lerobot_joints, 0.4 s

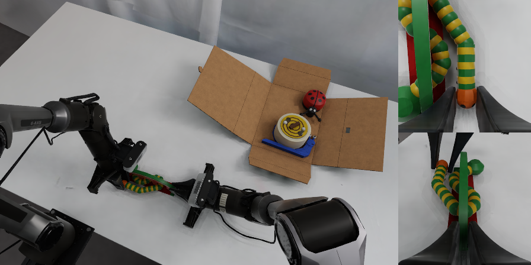R joints 23 131 -51 -60 -62 14, 219 103 20, -7 94 -35, 100 7 1, 8. L joints 7 95 -36 -20 51 100, 178 236 24, -22 -27 -94, -97 -4 24, 18. Camera 26 -50 732, 45 20 -87, 41 -91 0
{"right_j1.pos": 23.0, "right_j2.pos": 130.5, "right_j3.pos": -51.3, "right_j4.pos": -60.0, "right_j5.pos": -61.6, "right_j6.pos": 13.7, "right_grip.pos": 8, "left_j1.pos": 6.9, "left_j2.pos": 94.9, "left_j3.pos": -35.6, "left_j4.pos": -20.4, "left_j5.pos": 50.9, "left_j6.pos": 100.4, "left_grip.pos": 18}

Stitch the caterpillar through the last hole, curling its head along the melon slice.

{"right_j1.pos": 23.1, "right_j2.pos": 130.5, "right_j3.pos": -51.4, "right_j4.pos": -59.9, "right_j5.pos": -61.5, "right_j6.pos": 13.7, "right_grip.pos": 23, "left_j1.pos": 6.8, "left_j2.pos": 95.1, "left_j3.pos": -36.1, "left_j4.pos": -19.1, "left_j5.pos": 51.9, "left_j6.pos": 100.7, "left_grip.pos": 32}
